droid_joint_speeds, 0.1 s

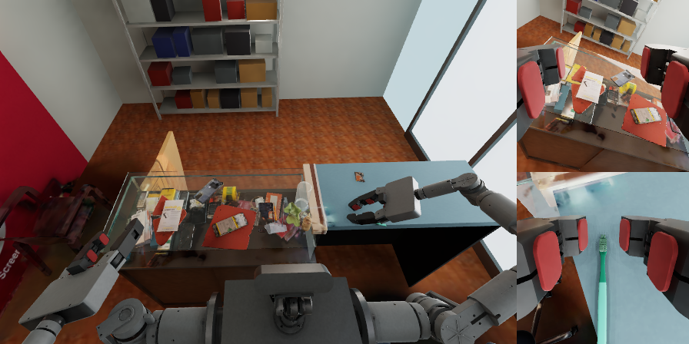R joints 34 31 118 69 -17 63 -94, 481 -368 34, 23 60 -77, 94 -35 0, 53. L joints 12 -40 51 116 30 107 -67, 257 510 330, 92 0 -38, 12 -95 28, 106. Camera -124 64 1041, 65 0 -76, -2 -100 -2

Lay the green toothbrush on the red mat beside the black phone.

[-0.06, -0.02, -0.01, 0.02, 0.01, -0.06, -0.05, 0.61, 0.00, 0.00, 0.00, 0.00, 0.00, 0.00, 0.00, 0.00]
